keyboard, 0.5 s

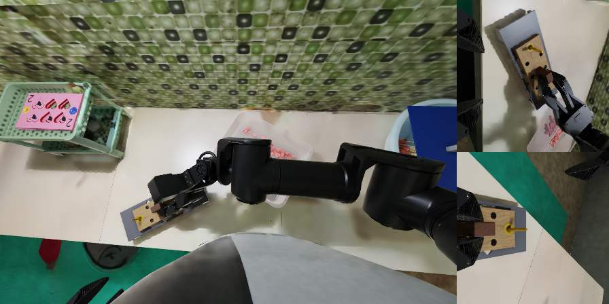R -246 533 -29, -75 54 -38, -45 0 89, 18. L -312 468 -207, 42 64 64, 90 -38 -21, 60. Camera 607, -6 96 26, 100 6 0

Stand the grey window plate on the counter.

R> z18
